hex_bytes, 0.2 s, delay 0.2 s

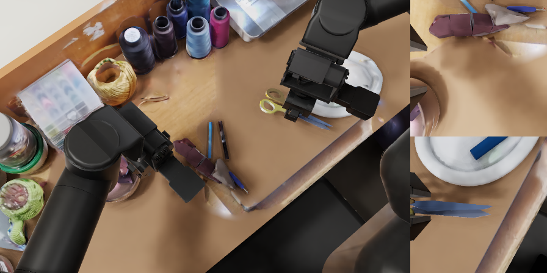R 190 898 308, 0 100 0, -40 0 -92, 23. L -105 881 189, -1 100 1, -69 0 -72, 43. Camera 965, 0 96 26, 100 0 0

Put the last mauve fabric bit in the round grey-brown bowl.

8E06E18017F680567DFFF89372F8277FC7EE7DC94A
